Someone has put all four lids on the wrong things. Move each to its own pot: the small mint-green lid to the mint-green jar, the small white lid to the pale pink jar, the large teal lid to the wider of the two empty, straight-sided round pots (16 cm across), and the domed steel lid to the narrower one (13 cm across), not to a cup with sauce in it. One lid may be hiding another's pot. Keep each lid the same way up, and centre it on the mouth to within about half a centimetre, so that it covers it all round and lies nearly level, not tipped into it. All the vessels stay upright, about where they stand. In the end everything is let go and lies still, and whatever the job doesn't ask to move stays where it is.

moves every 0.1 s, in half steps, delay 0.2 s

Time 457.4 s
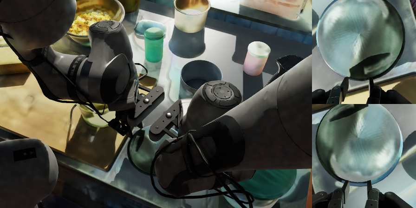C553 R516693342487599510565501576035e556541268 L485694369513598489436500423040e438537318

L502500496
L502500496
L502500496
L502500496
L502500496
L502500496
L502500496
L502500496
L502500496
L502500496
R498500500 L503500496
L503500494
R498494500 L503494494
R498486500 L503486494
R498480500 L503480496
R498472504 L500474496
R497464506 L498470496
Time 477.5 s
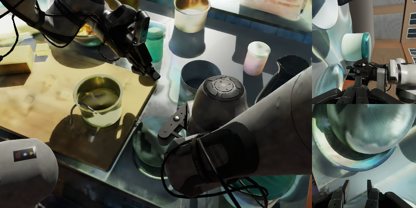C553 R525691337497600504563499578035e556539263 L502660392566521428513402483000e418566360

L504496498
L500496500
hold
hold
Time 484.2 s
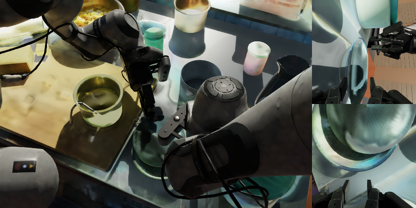C553 R525691337496600504563499577035e556539263 L499687372527530409506405470044e429581370

hold
hold
hold
hold
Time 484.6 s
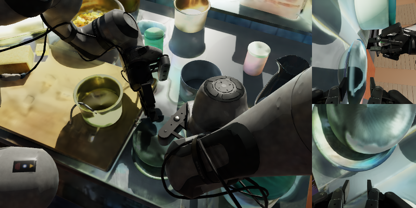C553 R525691337496600504563499577035e556539263 L500687372529530409505405470044e429580369

hold
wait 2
L500502500500502500460
L500502500500502500460
L500502500500502500460
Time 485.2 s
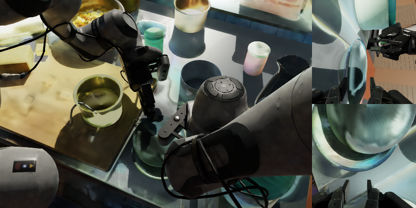C553 R525691337496600504563499577035e556539263 L499687372529530409505405470042e429580369

L500502500500502502470
L500502502500502502476
L500502502500502502477
L498502502500500502477
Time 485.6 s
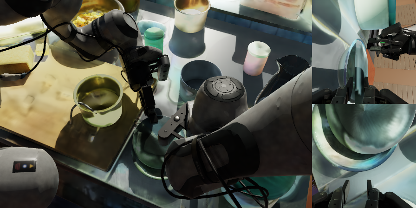C553 R525691337496600504563499577035e556539263 L500687372529530409505405470024e429580369

L498502504
L498502504
L498502504
L498500504
L498500504
L498500504
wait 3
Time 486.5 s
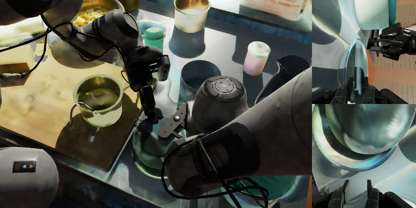C553 R525691337496600504563499577035e556539263 L500687372529530409506405470024e430580369

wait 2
L500488500
L500476502
L498464504
L498452502
L500448498
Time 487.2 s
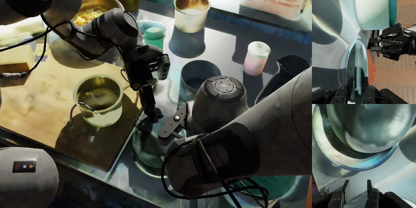C553 R525691337496600504563499577035e556539263 L499686373529531410507405469024e430579369

L499448494
L503458490494502497490
L503468488494500497490
L504474485494500497490
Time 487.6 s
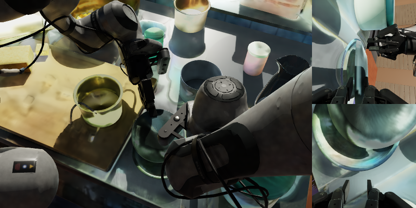C553 R525691337496600504563499577035e556539263 L499682375528533410507406468024e430577368

L506478485494500497490
L506478485492500497490
L506478485492500497490
L505482487494500497490
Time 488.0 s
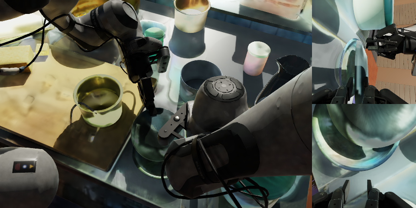C553 R525691337496600504563499577035e556539263 L499681375528533410507406468024e430576367

L503488492
L499492494
L498496496
L496498498
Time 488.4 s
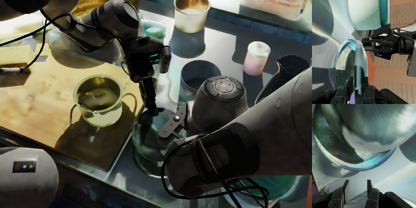C553 R525691337496600504563499577035e556539263 L500679373528530409506405470024e430576367

hold
hold
hold
hold
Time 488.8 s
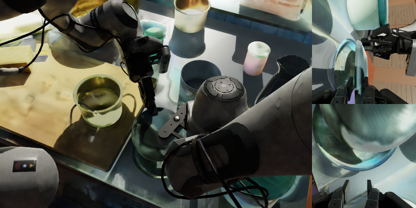C553 R525691337496600504563499577035e556539263 L499679373528530409506405471024e429576367

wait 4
R503504506498492500500 L503490508500496500490
R506506513498486500500 L504480516496492500490
R508510519498478500500 L506458530494486501490
R511514527498474500500 L503442542490482499490
R512520531498474500500 L507432560488474497490
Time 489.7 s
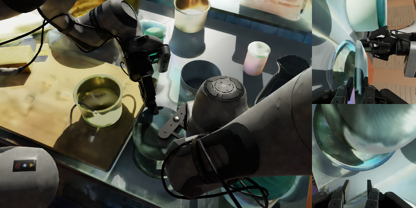C553 R526691337496600504561499579035e556539263 L500677373530529409506404472024e429575367

R508524533496474500500 L513432573488466497490
R500532530496480500500 L519448578487458495490
R489538527496486500500 L524464580489454495490
R479534525496490502500 L527482577491450495490
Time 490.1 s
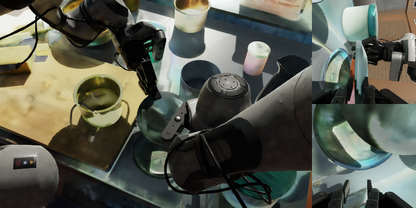C553 R528692340497600504551498586035e556540265 L502667382546523414509403479024e425573366

R473528525496492502500 L532498579496446497490
R471522526498494502500 L535508576498446498490
R471518526 L533510571498446498490
R471518524 L532510569498446498490
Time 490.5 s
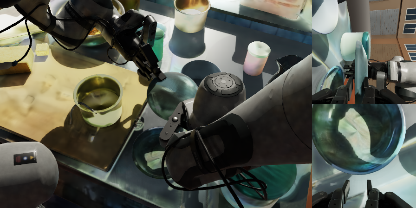C553 R526694341497600503549499587035e555541267 L506663393565517426510401486024e420573365

R470518522 L532508569498446500490
R476518517 L530508567498446500490
R480518515 L530506565500446500490
R495512505 L527506557502452498490
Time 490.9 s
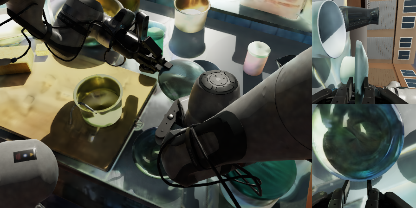C553 R524694343496600504548498588035e554542268 L511664404583513446511401492024e417571363

R508506497 L522506552502456500490
R510484497 L517508542504462500490
R510462497 L514508537504468500490
R512424499496500502500 L511506527504476502490
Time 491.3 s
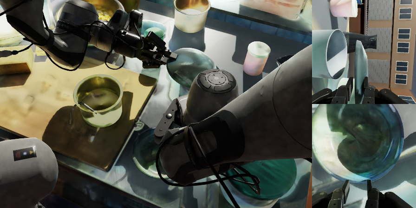C553 R523694344496600504548498588035e554542268 L516663414594511468511401498024e416569361

R514390502498502502500 L507506523504482502490
R534374516503510506500 L504504516506488501490
R550370530507518509500 L501504510506492501490
R574386547512528513500 L501504506506494501490
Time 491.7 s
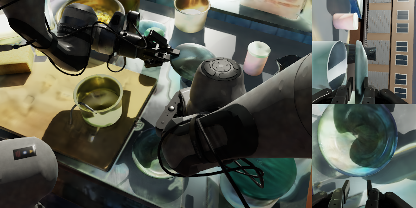C553 R524685344496600503549499587035e557539262 L518664417597510479510401500024e416567360

R589404556514536516500 L498506504506496503490
R600420564517544520500 L500506504506498503490
R605428572517548524500 L500506504506498503490
R604432576519548524500 L500504504
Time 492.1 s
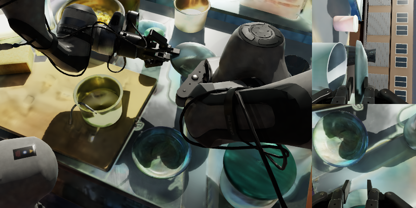C553 R535667352491599511560497580035e565535251 L518664418598510481510401500024e416567360

R600432581521546524500
R586440576520538520500
R571448572518532516500
R552462560516524512500
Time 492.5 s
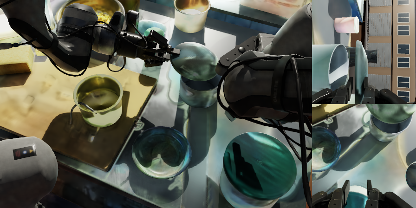C553 R551657361485596522579499561035e569534246 L518664418598512482511401498024e416567360

R538472552513516508500
R523486538509510505500
R514494529506504503500
R507498523
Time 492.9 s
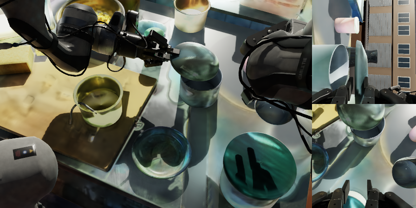C553 R559650367482594530586500550035e571533244 L518664419598512482512401497024e416566360

R505500522
R507500521
R507500521
R506502519
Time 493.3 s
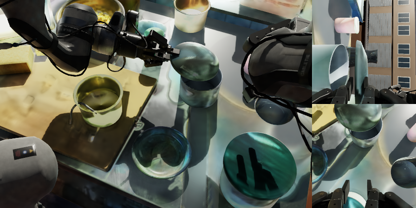C553 R559650368482593531587501549035e571533244 L518664419598512482511401497024e416566360

R506504515
R503506512
R499506508
R497506504
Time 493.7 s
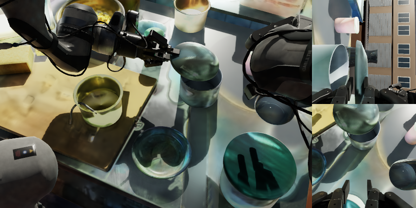C553 R560649370481593533587500549035e571533245 L518664419598512482511401497024e416566360

R496502502
hold
hold
hold
